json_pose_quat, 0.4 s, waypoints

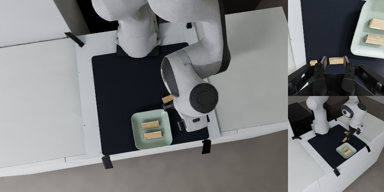R 267 156 63, -20 -6 -98, 32 -95 -1, 42. Camera 480 46 944, -26 -2 -97, -2 100 -1
{"arm": {"position": [0.267, 0.156, 0.063], "rotation": [0.013, 0.981, 0.161, -0.103], "gripper": 0.042}}

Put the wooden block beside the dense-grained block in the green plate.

{"arm": {"position": [0.180, 0.208, 0.052], "rotation": [0.020, 0.974, 0.207, -0.091]}}
